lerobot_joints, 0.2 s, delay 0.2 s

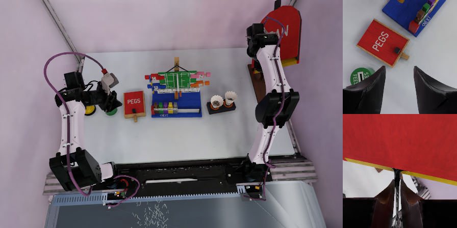R joints 0 117 122 -77 43 12, 407 -416 236, 24 -67 -70, -44 -72 53, 6. L joints 13 76 69 -55 49 53, 300 262 217, 48 -67 -57, -81 -59 0, 40. Camera -184 38 978, 47 -1 -88, -4 -100 -2
{"right_j1.pos": -0.4, "right_j2.pos": 116.7, "right_j3.pos": 122.5, "right_j4.pos": -77.0, "right_j5.pos": 42.6, "right_j6.pos": 12.3, "right_grip.pos": 7, "left_j1.pos": 13.0, "left_j2.pos": 75.7, "left_j3.pos": 68.7, "left_j4.pos": -55.1, "left_j5.pos": 48.6, "left_j6.pos": 53.0, "left_grip.pos": 46}

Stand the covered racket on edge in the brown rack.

{"right_j1.pos": -1.1, "right_j2.pos": 122.3, "right_j3.pos": 119.8, "right_j4.pos": -69.6, "right_j5.pos": 57.9, "right_j6.pos": 1.8, "right_grip.pos": 0, "left_j1.pos": 13.0, "left_j2.pos": 75.7, "left_j3.pos": 68.7, "left_j4.pos": -55.1, "left_j5.pos": 48.6, "left_j6.pos": 53.0, "left_grip.pos": 46}
